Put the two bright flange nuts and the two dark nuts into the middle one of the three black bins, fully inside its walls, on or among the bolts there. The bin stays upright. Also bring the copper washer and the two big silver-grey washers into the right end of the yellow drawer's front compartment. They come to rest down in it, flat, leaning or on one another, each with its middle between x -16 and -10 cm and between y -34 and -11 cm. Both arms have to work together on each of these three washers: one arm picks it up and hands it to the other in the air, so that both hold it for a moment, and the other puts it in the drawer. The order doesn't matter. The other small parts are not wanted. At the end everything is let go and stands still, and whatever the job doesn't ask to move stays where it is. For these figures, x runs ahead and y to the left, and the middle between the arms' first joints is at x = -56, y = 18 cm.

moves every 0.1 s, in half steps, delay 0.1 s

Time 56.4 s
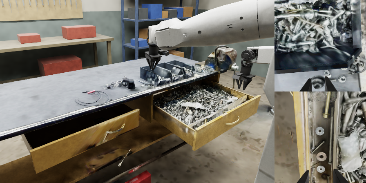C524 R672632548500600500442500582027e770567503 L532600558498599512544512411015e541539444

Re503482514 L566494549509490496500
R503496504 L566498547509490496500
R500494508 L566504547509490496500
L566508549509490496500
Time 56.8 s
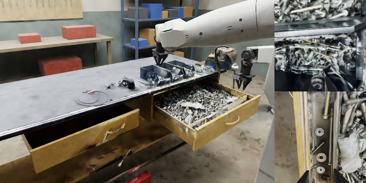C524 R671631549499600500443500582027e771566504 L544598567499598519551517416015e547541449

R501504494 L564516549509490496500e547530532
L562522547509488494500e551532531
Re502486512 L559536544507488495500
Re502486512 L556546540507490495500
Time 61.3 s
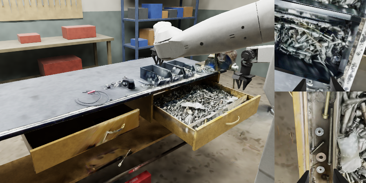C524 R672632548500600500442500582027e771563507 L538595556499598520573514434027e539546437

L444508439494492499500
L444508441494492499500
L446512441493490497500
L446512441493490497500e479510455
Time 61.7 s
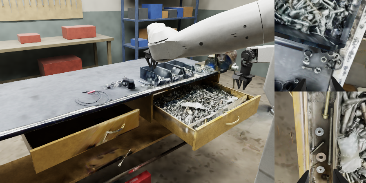C524 R672632548500600500442500582027e771563507 L527597544498599515577511437027e533546428

L446514441494492499500
L446520441494492499500
L446520439492492500500
L446518439492492500500
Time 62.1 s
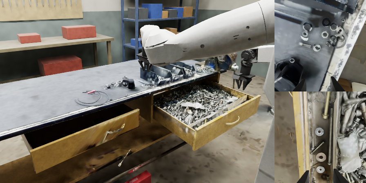C524 R672632548500600499442500582027e771563507 L517599533498599511581508442027e530547420

L447518443494494499500
L449520442494494499500
L451524442493492497500
L449524442493492497500
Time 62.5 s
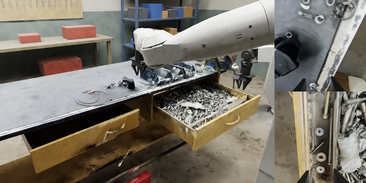C524 R672632548500600499442500582027e771563507 L508603523498600507583506445027e527547413

L449526442493492497500
L449526444494492499500
L449528444494492499500
L454530448493492497500
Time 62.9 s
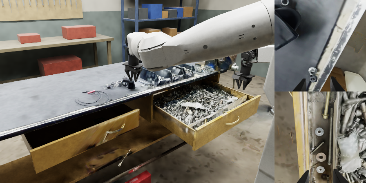C524 R672632548500600499442500582027e771563507 L500607515499600504585503448028e525547408

L469520465496494499500
L477522474496496499500
L479522477
L482524479
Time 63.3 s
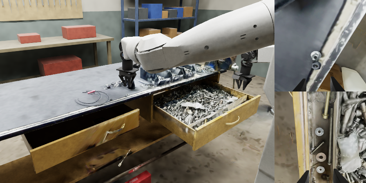C524 R672632548500600499442500582027e771563507 L493612508499600501587501451028e525548405

L486524480498498498500
L492516487
L495512493
L498512498
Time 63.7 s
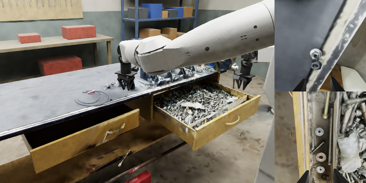C524 R672632548500600499442500582027e771563507 L491616506500600500588500452028e525549404

L500516498
L500516498
L504516499
L502514502
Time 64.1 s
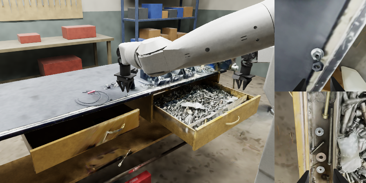C524 R672632548500600499442500582027e771563507 L491619505500600500588500452028e526550404

L502508500
hold
hold
hold
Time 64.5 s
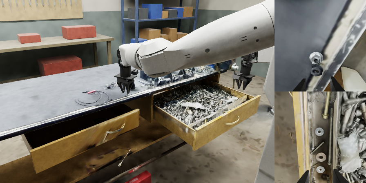C524 R672632548500600499442500582027e771563507 L491620505500600500588500452028e526551404

hold
L498508500500504500500
L498516502500508502500
L500524502500508502500
L504526501500508500500
L504526499
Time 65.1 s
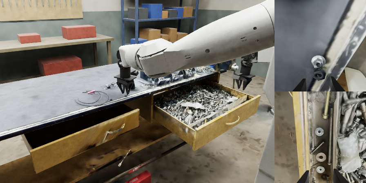C524 R672632548500600499442500582027e771563507 L491622506500600501585501447028e527552405

L502520498
L502512498500502500495
L502506500500502500495
L500502500500500500490
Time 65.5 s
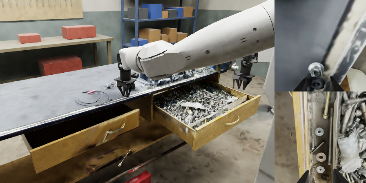C524 R672632548500600499442500582027e771563507 L491625505500600501584501446023e527553405

L500500500500500500490
L500502500500500500490
L500502500498500500492
L500500500500500500495
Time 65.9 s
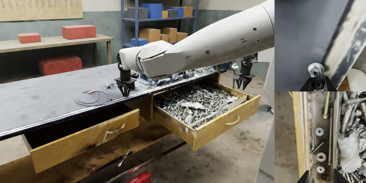C524 R672632548500600499442500582027e771563507 L491625505500600501584501447016e527553405

L500500502500500500495
L500468500500500500505
L500436498
L498446500
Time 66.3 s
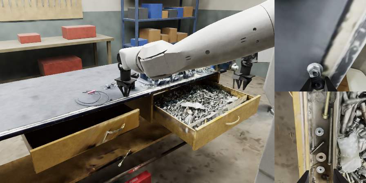C524 R672632548500600499442500582027e771563507 L493623505501600499584498446016e527552405

L487464505
L492490500
L497504494
L497504496
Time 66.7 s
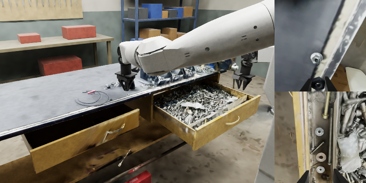C524 R672632548500600499442500582027e771563507 L492617506500600501584500446016e525550404

hold
hold
hold
hold
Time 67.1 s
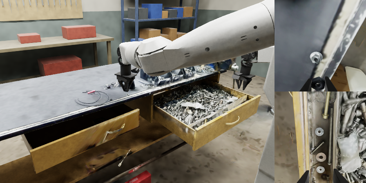C524 R672632548500600499442500582027e771563507 L491617506500600501584500446016e525549404

L513476514
L527456525502502502500
L538448540504506501500
L546448550506508501500
L549458554506508501500
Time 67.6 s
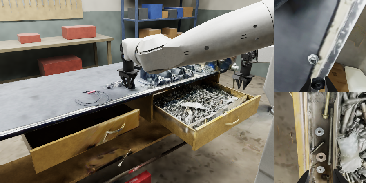C524 R672632548500600499442500582027e771563507 L496610510499600502584502445016e525548406

L553464553506508501500
L555470553506508501500
L555470553508508500500
L555472553506506501500
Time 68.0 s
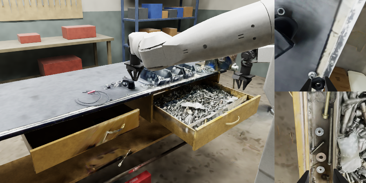C524 R672632548500600499442500582027e771563507 L506605520499600506581504442016e526547411

L555474555506506501500
L553472557506508501500
L555474557508508500500
L556476559508508500500
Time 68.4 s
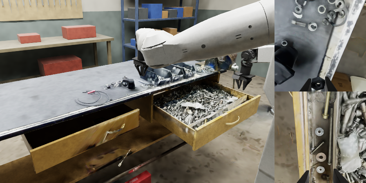C524 R672632548500600499442500582027e771563507 L516601529499600510579507439016e529547417

L557482556506508501500
L557482556506508501500
L556480559506506501500
L555484557506506501500
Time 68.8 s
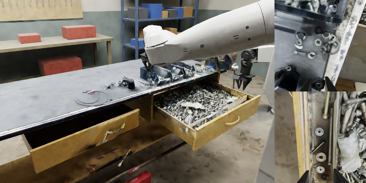C524 R672632548500600499442500582027e771563507 L527598540499599514575509435016e532547424

L556484559508506500500
L557488556506508501500
L555490557506508501500
L554492559506508501500e539516546
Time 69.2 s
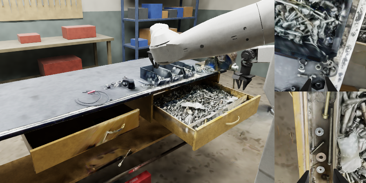C524 R672632548500600499442500582027e771563507 L536596549499598517573512433016e537548432

L558494558506508501500e543518547
L564504557506508499500
L567514553506508499500
L561516552506506499500
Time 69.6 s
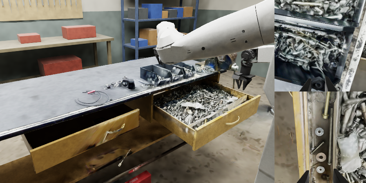C524 R672632548500600499442500582027e771563507 L547595561499597523570517430016e545550441

L559516552504508499500
L555520555506508499500
L555522557506508501500
L554532551506508499500
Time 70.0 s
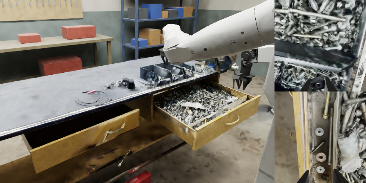C524 R672632548500600499442500582027e771563507 L556599571499596526567520428016e553552449

L552542547506506499500e562524537
L533530526e543522523
L528538519500504500500
L518540519
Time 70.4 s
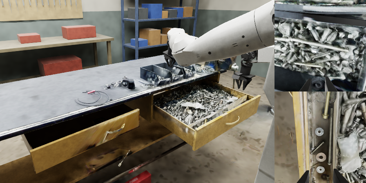C524 R672632548500600499442500582027e771563507 L563605578500596529564522426016e562555454

L512538520502502500500
L517520513
L513522506
L507522507
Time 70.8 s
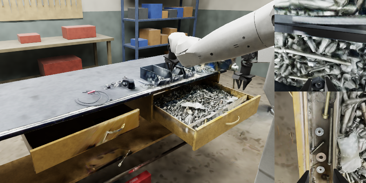C524 R672632548500600499442500582027e771563507 L564611580500596529563523426016e566557456

L508520509
L507520505
L507518505
L505516505
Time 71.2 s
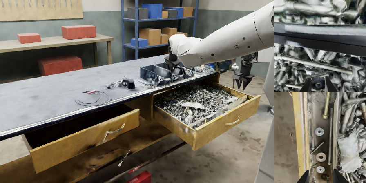C524 R672632548500600499442500582027e771563507 L564614581500596530563523426016e568557458

L505516505
L507514505
L507510503500500498514
L507504503500500498514
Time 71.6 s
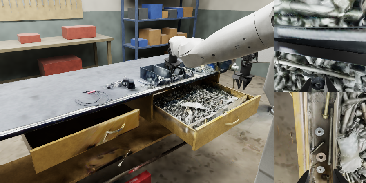C524 R672632548500600499442500582027e771563507 L564617582500596529564523426019e570558458

L505500503502502500510
L505498503
hold
hold
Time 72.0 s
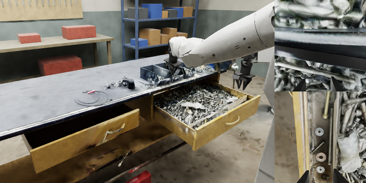C524 R672632548500600499442500582027e771563507 L564617582500596530563523426028e570558458

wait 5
L499472494
L495446487
L484432479498498500500
L467430474
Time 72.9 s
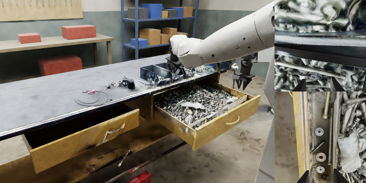C524 R672632548500600499442500582027e771563507 L567611580502596529563522425028e566557456

L457438467496498503500
L451450458494498501500
L449460455494496501500
L446466453494496503500
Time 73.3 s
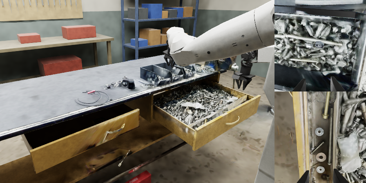C524 R672632548500600499442500582027e771563507 L559601573502596526564519426028e557554451

L444474449494498503500
L444478449494498501500e462500462
L441484448494496501500e466504462
L444492449494496501500
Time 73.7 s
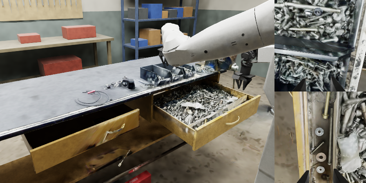C524 R672632548500600499442500582027e771563507 L550596565500597523565517426028e549553445

L447504445492498500500
L445504445494498501500
L443502446494496501500
L445504443494496499500
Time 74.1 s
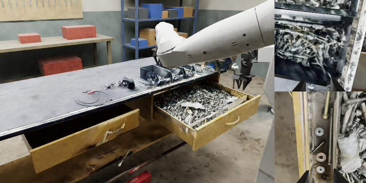C524 R672632548500600499442500582027e771563507 L539595554500598519566515427028e542553436

L445508447494498499500
L445510445492498500500
L445512447492496500500
L445510447494498501500
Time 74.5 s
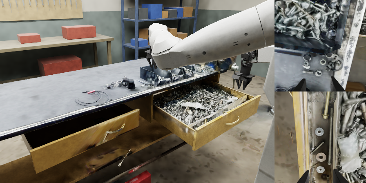C524 R672632548500600499442500582027e771563507 L529596544500599515568511427028e537552429

L447514447494498501500
L447516445494498499500
L447518447492496500500
L447518447492496500500e477486464
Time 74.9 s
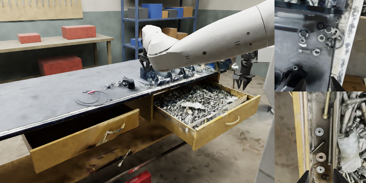C524 R672632548500600499442500582027e771563507 L519599534500599511569508428028e533551422

L448518449494498499500e477484466
L444516449494498501500
L440512452494496503500
L444518451494496501500
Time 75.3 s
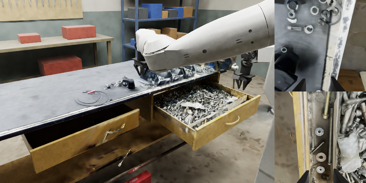C524 R672632548500600499442500582027e771563507 L510603525500600507569505428028e529550415

L446522453494498499500
L448528449494498499500
L448532449494496499500
L452532452494496499500e487490476
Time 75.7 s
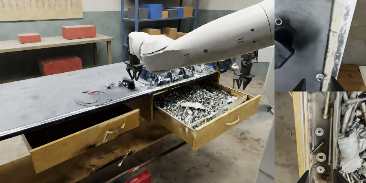C524 R672632548500600499442500582027e771563507 L501607517500600504570502428028e528550411

L468522469494496501500e489488486
L476518478
L475510486
L479516486
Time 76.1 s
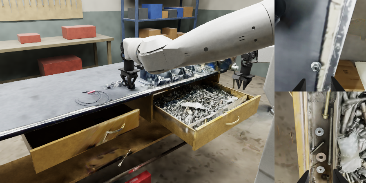C524 R672632548500600499442500582027e771563507 L495613511500600501571501430028e526549408

L483520485498500500500
L490516488
L495514493
L498514498
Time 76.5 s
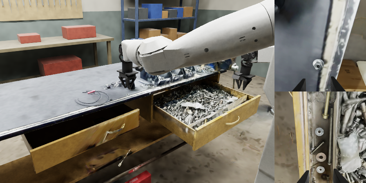C524 R672632548500600499442500582027e771563507 L493615510500600501571501430028e527550407

L500518498
L502518498e499496504
L502518500e499494504
L500512500
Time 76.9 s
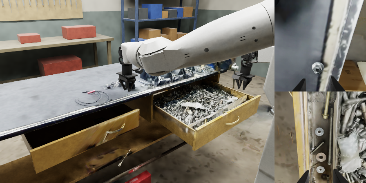C524 R672632548500600499442500582027e771563507 L493619509500600500571500430028e527551407

L493498505
L497494505
L499494504
L499494504
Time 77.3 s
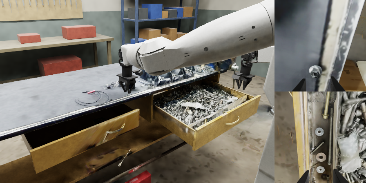C524 R672632548500600499442500582027e771563507 L493621508500600500571500430028e527550407

L501494504
L499494504
L498496502
hold
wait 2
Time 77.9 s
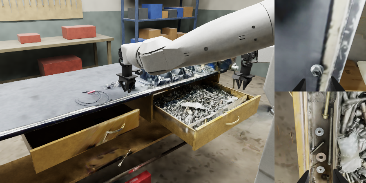C524 R672632548500600499442500582027e771563507 L493620509500600500571500430028e527550408

L500508502
L500518502
L500524502
L502526500
L501526496
L503524495
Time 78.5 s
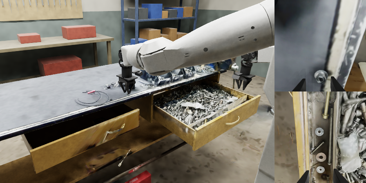C524 R672632548500600499442500582027e771563507 L492623510499600501571501430028e528551409

L503516495498500498495
L503510495498500498495
L502506498498500500490
L502504498500500500490
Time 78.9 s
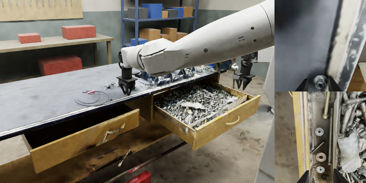C524 R672632548500600499442500582027e771563507 L492624510500600500571501430020e528552409

L502504498500500500490
L501504496498500500493
L499504496498500500493
L500504498500500500495
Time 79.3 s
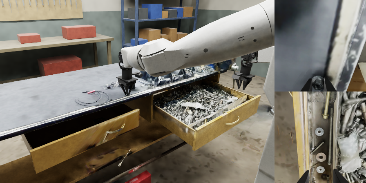C524 R672632548500600499442500582027e771563507 L492625510500600500571501430014e528552409

L502502498500500500505
L502470498
L500438498
L496448501
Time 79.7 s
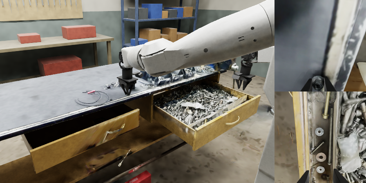C524 R672632548500600499442500582027e771563507 L494623508501600498571498430014e528551409

L485464507
L491486504
L498498500
hold
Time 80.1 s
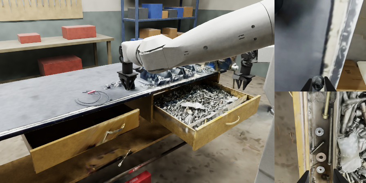C524 R672632548500600499442500582027e771563507 L493617510500600500571500429014e526549408

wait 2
L510478510
L524456522502500500500
L537448536506502499500
L544446549508504500500
L548456548508502500500
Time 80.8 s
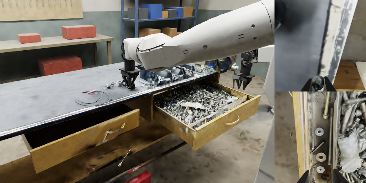C524 R672632548500600499442500582027e771563507 L498611514500600502571502430014e526548409

L554464549506502499500
L558468550506504499500
L557468552506504501500
L557468552508504500500
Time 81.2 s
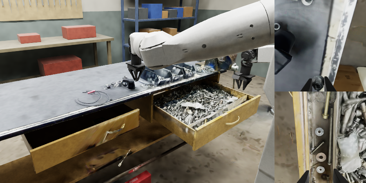C524 R672632548500600499442500582027e771563507 L508605522500600505571504429014e527547413

L555470553508504500500
L554474551508504500500
L557474552506504501500
L557474554506504499500e513490536
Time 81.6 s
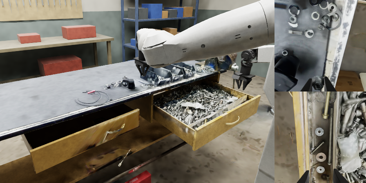C524 R672632548500600499442500582027e771563507 L516602530500600509570506429014e529547418

L557474556508504499500
L557474556508502500500
L557480552508502500500
L561484554506504501500
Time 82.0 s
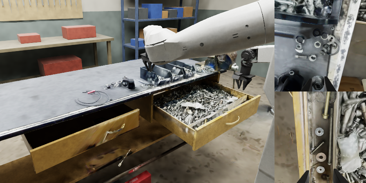C524 R672632548500600499442500582027e771563507 L528598540500599513569510428014e532546425

L561484556506504501500
L559484556508504500500
L559486556508504499500
L557492552506502499500
